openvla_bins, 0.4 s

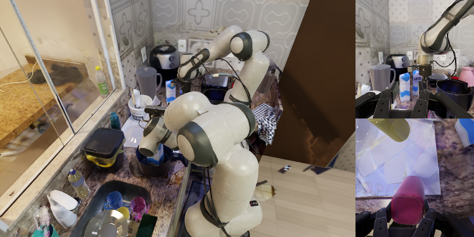R 47 -106 1458, -5 86 51, 38 -46 80, 58. L -72 -78 1131, 18 -65 74, 98 12 -14, 42. Camera 1031, 0 -75 -66

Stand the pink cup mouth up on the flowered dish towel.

109 118 92 72 117 139 50 128 128 128 128 128 128 120
